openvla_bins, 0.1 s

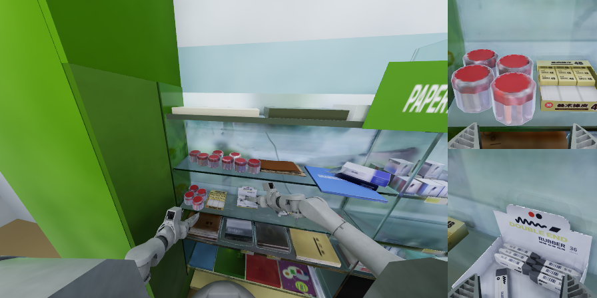R 190 321 826, -36 26 89, 93 -1 38, 72. L -183 352 679, 17 8 98, 98 9 -17, 79. Base. Camera 675, 2 -93 -36

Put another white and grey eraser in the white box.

138 131 122 128 136 128 156 128 128 128 128 128 128 167 128 128 128
